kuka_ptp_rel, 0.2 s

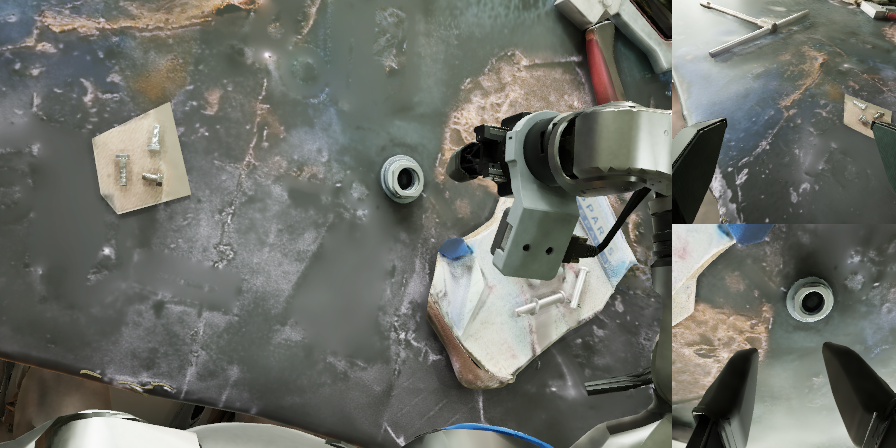R joints -132 -44 120 38 18 -80 65, 295 -91 94, 2 0 -100, -21 98 -1, 37. L joints 26 54 82 -6 -40 43 -85, 162 341 136, 83 -48 -28, -49 -87 4, 82. Camera 72 245 705, 21 -34 -92, 27 -88 39

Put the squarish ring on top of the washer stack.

R: PTP_REL {A1 -0.07, A2 0.40, A3 1.42, A4 1.69, A5 2.42, A6 -1.59, A7 0.96}
L: GRIP(81.8)
